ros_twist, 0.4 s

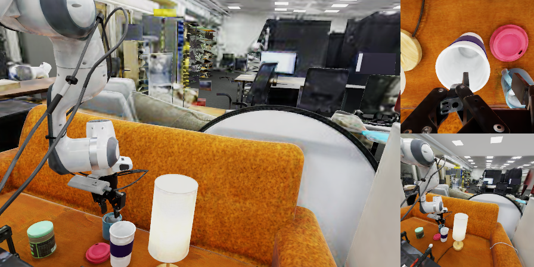R 493 77 214, 0 -9 -100, 0 100 -9, 56. Camera -55 -465 809, 87 35 -35, 40 -91 8

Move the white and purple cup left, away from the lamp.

twist: {linear: {x: 0.017, y: -0.004, z: -0.108}, angular: {x: 0.00, y: 0.00, z: 0.00}}
gripper: {position: 0.056}
